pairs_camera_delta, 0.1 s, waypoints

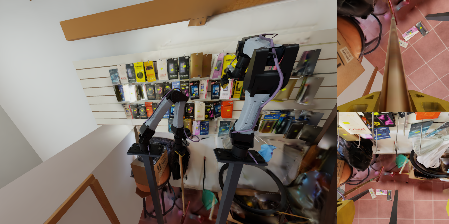R 415 -165 617, 12 62 77, 99 0 -15, 82. L 95 342 760, 13 88 45, 67 26 -69, 22. Camera 672, -7 -93 -36

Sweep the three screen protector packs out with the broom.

R: position x=-1 y=+1 z=+0 rotation rx=-0.2 ry=-0.4 rz=+0.1 grip=+1 | L: position x=-17 y=+14 z=-12 rotation rx=-4.7 ry=+0.1 rz=+4.0 grip=-22
